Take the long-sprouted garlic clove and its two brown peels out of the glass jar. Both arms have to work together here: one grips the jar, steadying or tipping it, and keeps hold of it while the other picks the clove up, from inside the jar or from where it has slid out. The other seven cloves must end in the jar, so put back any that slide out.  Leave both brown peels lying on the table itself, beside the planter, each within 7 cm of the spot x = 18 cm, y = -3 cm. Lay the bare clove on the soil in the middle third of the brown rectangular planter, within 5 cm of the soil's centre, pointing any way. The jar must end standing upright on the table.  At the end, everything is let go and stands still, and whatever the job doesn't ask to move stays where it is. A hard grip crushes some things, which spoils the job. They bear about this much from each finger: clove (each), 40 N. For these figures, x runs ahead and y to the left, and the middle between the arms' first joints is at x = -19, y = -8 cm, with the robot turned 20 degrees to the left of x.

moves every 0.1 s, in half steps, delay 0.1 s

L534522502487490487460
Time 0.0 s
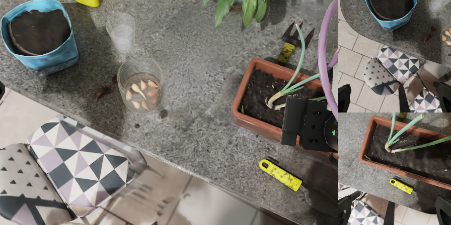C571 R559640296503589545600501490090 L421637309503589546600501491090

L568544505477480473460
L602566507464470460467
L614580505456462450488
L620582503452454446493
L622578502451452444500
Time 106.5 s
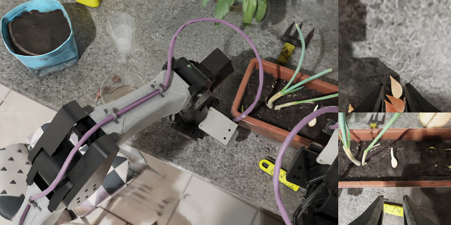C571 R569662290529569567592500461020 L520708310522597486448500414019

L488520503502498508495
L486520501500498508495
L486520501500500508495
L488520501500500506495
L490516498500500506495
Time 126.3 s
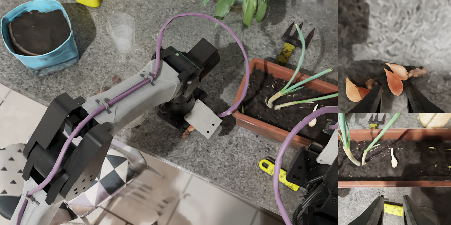C571 R569662290529569567592500461020 L512710316515598489440500420025

L498510498
hold
hold
hold
L500498500500500500495
L500498500500500500495
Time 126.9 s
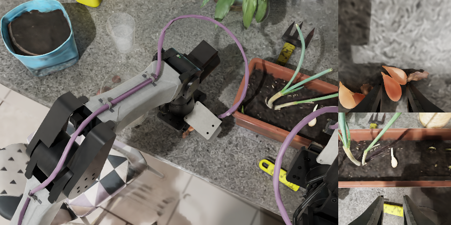C571 R569662290529569567592500461020 L511711316514598488440499420023

L498498500500500500495
L498498500500500500495
L500498500500500500495
L500498500500500500495
L500498500500500500495
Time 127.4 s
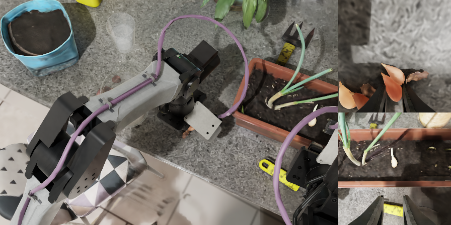C571 R569662290529569567592500461020 L511711316514598488440499420015

L500498500500500500495
hold
hold
L496466498500500500508
L492432498
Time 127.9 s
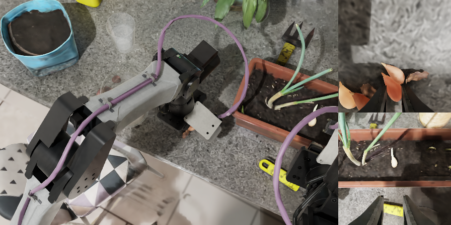C571 R569662290529569567592500461020 L511711316514598488440499420014

L486396495504494502500
L484362495512488501500
L471330483528470505500
L461312476541456510500
L447320470545448514500
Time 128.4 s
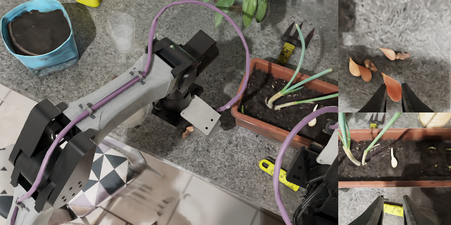C571 R569662290529569567592500461020 L507691314512599497449503414014

L439340469543446518500
L423382489533456521500
L410414508523468523500
L402452536507496520500
L397472563497520514500
